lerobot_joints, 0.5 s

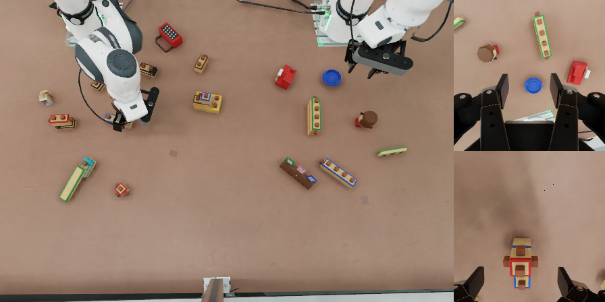R joints 8 14 23 -130 -23 129 -29, 432 -313 93, -6 -26 -96, 97 -24 0, 88. L joints -72 -35 48 -133 27 106 -18, 414 405 332, 0 0 -100, -35 -94 -1, 52. Camera 885 16 1050, -32 2 -95, 1 100 2
{"right_j1.pos": 7.7, "right_j2.pos": 13.6, "right_j3.pos": 23.2, "right_j4.pos": -129.5, "right_j5.pos": -23.0, "right_j6.pos": 128.8, "right_j7.pos": -29.3, "right_grip.pos": 100, "left_j1.pos": -72.1, "left_j2.pos": -35.4, "left_j3.pos": 47.5, "left_j4.pos": -132.9, "left_j5.pos": 26.6, "left_j6.pos": 105.6, "left_j7.pos": -18.1, "left_grip.pos": 59}

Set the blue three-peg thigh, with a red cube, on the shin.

{"right_j1.pos": 6.9, "right_j2.pos": 13.1, "right_j3.pos": 23.3, "right_j4.pos": -130.6, "right_j5.pos": -23.0, "right_j6.pos": 129.5, "right_j7.pos": -29.8, "right_grip.pos": 100, "left_j1.pos": -72.1, "left_j2.pos": -35.4, "left_j3.pos": 47.5, "left_j4.pos": -132.9, "left_j5.pos": 26.6, "left_j6.pos": 105.6, "left_j7.pos": -18.1, "left_grip.pos": 58}
